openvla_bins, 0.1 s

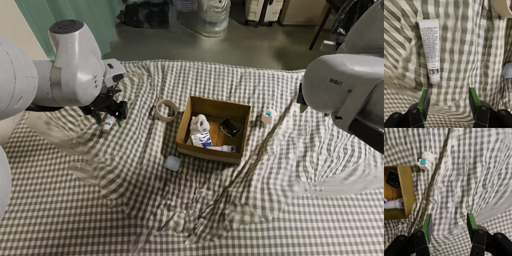R 333 -50 700, 5 37 93, 97 19 -13, 58. L -257 -21 811, -1 54 84, 99 11 -6, 64. Camera 834, 0 -55 -83

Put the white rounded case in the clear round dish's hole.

128 128 128 128 128 128 167 147 137 126 133 126 133 184
